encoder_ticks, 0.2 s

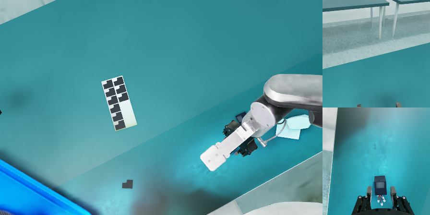R joints 55 72 -80 -127 3 39 63, 250 -196 55, -5 19 -98, 98 22 -1, 37. L joints -16 30 -5 -95 -14 55 -29, 569 326 156, 79 -24 -57, -27 -96 2, 69. Camera 178 42 976, 25 -12 -96, -43 -90 0
2676,2864,1142,605,2081,2491,2769,37,1862,2389,1993,970,1889,2674,1720,69

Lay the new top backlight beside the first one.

2674,2864,1139,605,2072,2482,2768,38,1862,2389,1993,970,1889,2674,1720,69
